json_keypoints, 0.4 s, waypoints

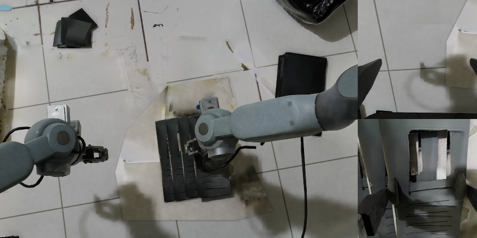R 323 -58 26, 0 0 -100, 2 -100 0, 87. L 312 266 151, 0 0 -100, 0 -100 0, 101. Camera 139 45 1331, 21 -2 -98, -11 -99 0
{"right": {"points": [323.4, -58.5, 145.5, 322.2, -4.7, 25.7, 324.1, -111.4, 25.3]}, "left": {"points": [311.9, 266.0, 271.1, 312.3, 205.4, 151.2, 312.1, 326.3, 151.0]}}

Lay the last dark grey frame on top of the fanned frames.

{"right": {"points": [325.0, -57.4, 135.1, 324.1, 4.0, 15.5, 325.6, -117.1, 14.6]}, "left": {"points": [311.7, 264.4, 270.8, 311.7, 204.9, 150.3, 312.2, 325.8, 151.3]}}
